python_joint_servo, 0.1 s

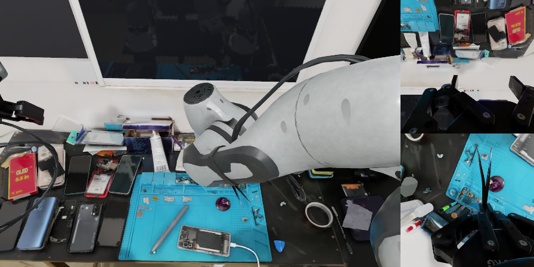R joints 6 -6 25 -145 -18 133 19, 394 -132 154, 7 -27 -96, -43 86 -28, 9. L joints 1 -62 7 -159 5 126 6, 357 358 400, 49 2 -87, 0 100 2, 88. Camera -51 -39 827, 66 -1 -75, 1 -100 2
right.servo_j([0.101, -0.113, 0.439, -2.536, -0.320, 2.322, 0.330])
right.gripper.move(0.009)
left.servo_j([0.022, -1.087, 0.130, -2.784, 0.092, 2.205, 0.108])
left.gripper.move(0.088)

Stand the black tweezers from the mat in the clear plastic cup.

right.servo_j([0.045, -0.255, 0.426, -2.591, -0.394, 2.342, 0.556])
right.gripper.move(0.000)
